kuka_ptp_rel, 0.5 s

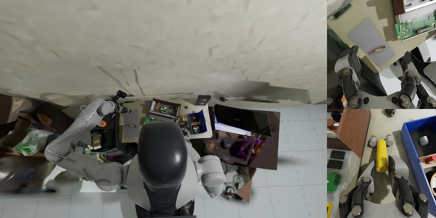R joints -108 -71 64 -105 -75 35 10, 349 -188 -16, 85 -9 -52, -11 -99 0, 22. L joints -14 -21 17 -103 -12 -2 -55, 433 260 206, 21 -36 -91, -51 -83 21, 77. Camera 70 -22 1280, 31 0 -95, -5 -100 -2

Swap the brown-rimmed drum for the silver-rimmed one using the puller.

R: PTP_REL {A1 -0.32, A2 -1.08, A3 0.53, A4 2.00, A5 0.04, A6 -1.12, A7 -1.88}
R: GRIP(44.7)
L: GRIP(77.5)
